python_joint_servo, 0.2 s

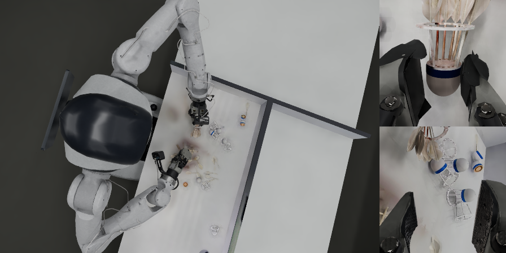R joints -84 -37 47 -117 -128 -18 -22, 267 -15 127, 21 92 -33, 54 17 82, 42. L joints 18 -24 24 -112 43 -12 -4, 288 143 58, 18 -68 -71, -96 -27 1, 24. Camera 298 -16 1462, -3 9 -100, 96 27 0
right.servo_j([-1.458, -0.645, 0.827, -2.040, -2.230, -0.310, -0.378])
right.gripper.move(0.042)
left.servo_j([0.308, -0.418, 0.426, -1.948, 0.759, -0.203, -0.074])
left.gripper.move(0.024)

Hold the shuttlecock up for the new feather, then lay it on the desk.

right.gripper.move(0.043)
left.servo_j([0.314, -0.445, 0.430, -1.951, 0.760, -0.169, -0.119])
left.gripper.move(0.018)
